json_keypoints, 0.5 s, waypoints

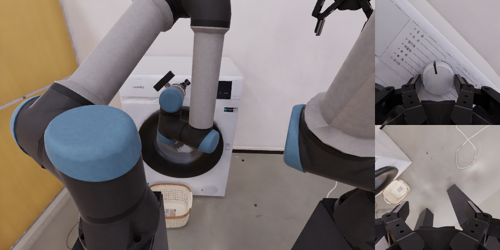R 337 -257 1063, 2 -1 -100, -67 -74 -1, 85. L 604 189 805, 97 0 -24, 16 -74 65, 53. Camera -211 109 1114, 85 4 -52, 5 -100 0
{"right": {"points": [334.6, -255.7, 1183.2, 372.8, -218.5, 1063.5, 302.1, -296.0, 1062.9]}, "left": {"points": [487.3, 188.4, 833.3, 609.8, 161.6, 828.6, 597.9, 215.7, 780.6]}}

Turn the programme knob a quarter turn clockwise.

{"right": {"points": [334.6, -255.7, 1183.1, 372.7, -218.5, 1063.5, 302.0, -296.0, 1062.9]}, "left": {"points": [487.7, 188.4, 833.5, 609.1, 163.4, 824.7, 599.5, 213.2, 785.4]}}
